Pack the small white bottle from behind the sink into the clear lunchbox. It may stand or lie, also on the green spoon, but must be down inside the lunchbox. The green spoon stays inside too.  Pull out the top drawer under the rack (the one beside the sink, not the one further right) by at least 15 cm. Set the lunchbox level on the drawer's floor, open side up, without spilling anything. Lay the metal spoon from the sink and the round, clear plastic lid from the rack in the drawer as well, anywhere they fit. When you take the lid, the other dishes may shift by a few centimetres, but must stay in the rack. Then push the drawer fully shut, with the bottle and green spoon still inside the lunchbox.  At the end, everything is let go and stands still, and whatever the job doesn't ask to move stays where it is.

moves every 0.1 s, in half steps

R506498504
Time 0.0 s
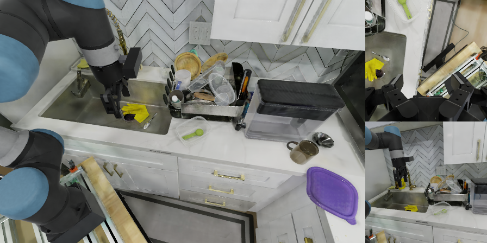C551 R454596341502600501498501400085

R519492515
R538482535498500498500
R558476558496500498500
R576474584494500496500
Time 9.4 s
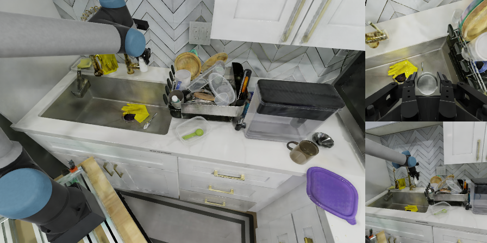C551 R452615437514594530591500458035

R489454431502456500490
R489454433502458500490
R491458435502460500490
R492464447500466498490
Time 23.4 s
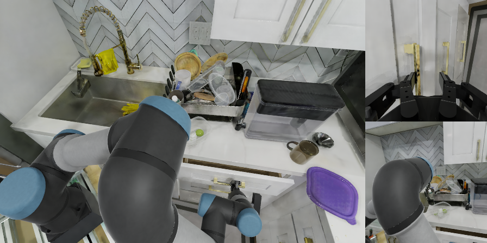C551 R557711314511580559485560421044

R489502459494500502500
R489502459494500502500
R489502459494500502500
R489500459494502504500
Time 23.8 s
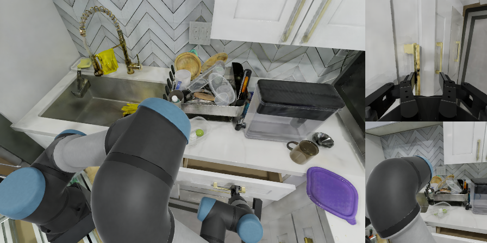C551 R556711308511582557486558420044

R489500459494502504500
R490500467494502504500
R490500467
R491500465494500502500
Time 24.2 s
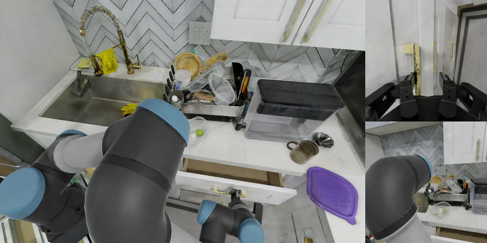C551 R555711303510583554484555418044

R489498459
R489498459494500502500
R489498459494500502500
R489498459494500502500
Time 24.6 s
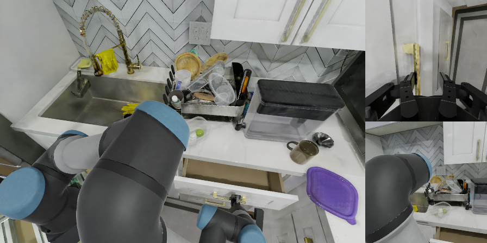C551 R553711297510585552485553416044

R491498463494502502500
R491498463
R491498463494502502500
R491498459494500502500
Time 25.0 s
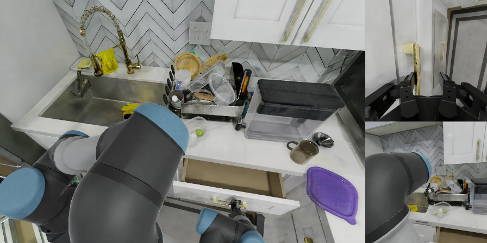C551 R552711292510586549484550415044

R491498459494500502500
R489498459494500502500
R491496459494500502500
R491496463494500502500
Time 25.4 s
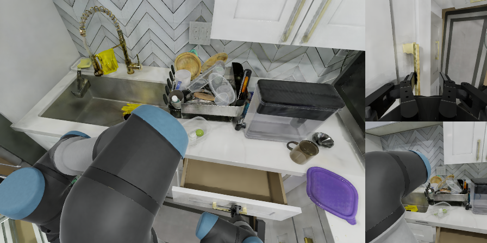C551 R551711286509588547484548413044

R493496463
R491496463494502502500
R491496459494502502500
R491496459494502502500
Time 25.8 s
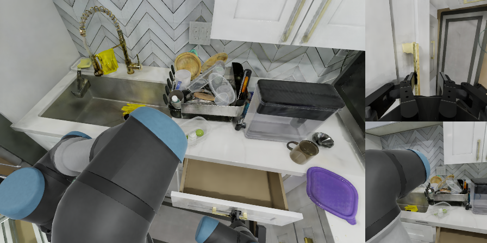C551 R550711281509589544483545412044

R493496463
R494496467496500502500
R494496471
R496496472494500502500
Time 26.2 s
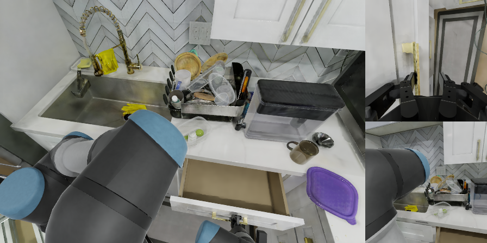C551 R549711276508590543483544412044

R496496474
R496496478
R496482476496502498500
R496470476492502495500
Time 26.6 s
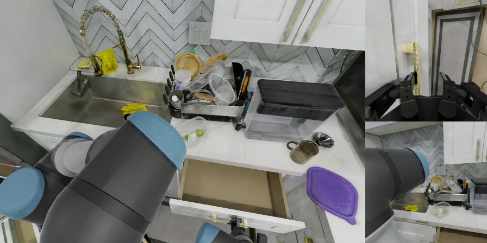C551 R549710273508591541483542411044

R496448472488504493500
R496436470485506491500
R496452476488506493500
R497478486494502498500
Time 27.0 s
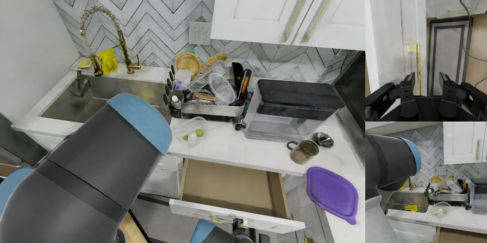C551 R548702270513593534483536408044

R498496494
R498496494
R496498496
R498498496
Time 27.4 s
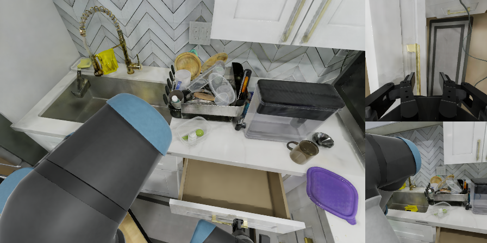C551 R548702269513593534483536408044

R498498496
R500498496
hold
hold
hold
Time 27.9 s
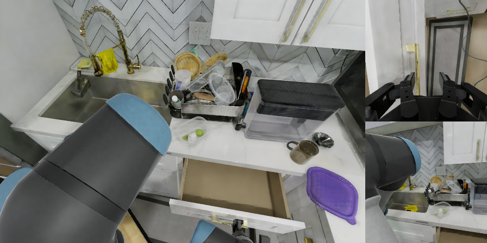C551 R548702269513593534483536408044

R496484500494502496480
R494472502488502493480
R486442505477504490482
R479424510471504492500
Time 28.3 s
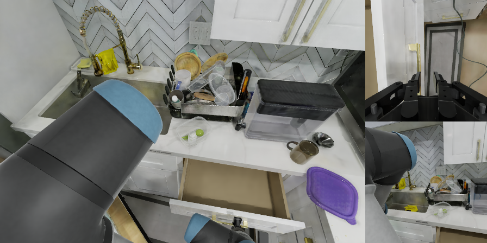C551 R546695269517595525482528406024

R470402520468504494500
R470394526472502498500
R467390534478500502500
R465392538482500505500
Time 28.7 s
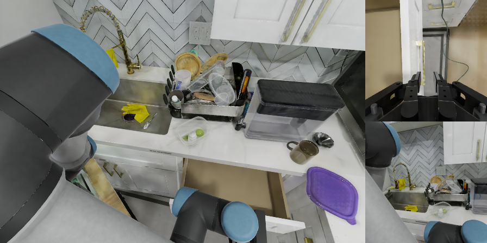C551 R541676273519598508481512403024

R465398542483498507500
R467402540483498507500
R473422534487498507500
R480436527490500505500
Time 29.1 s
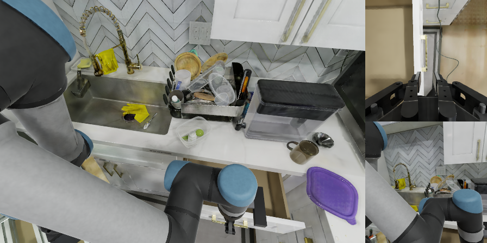C551 R535659279514599499481502402024

R491468515
R497484508
hold
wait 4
R503498534504490502500
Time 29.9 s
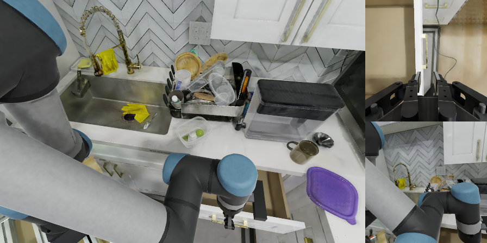C551 R534656281513599497482500402024

R505486617508466507500
R497470722513434513500
R474454801515412519500
R472466709511438513500
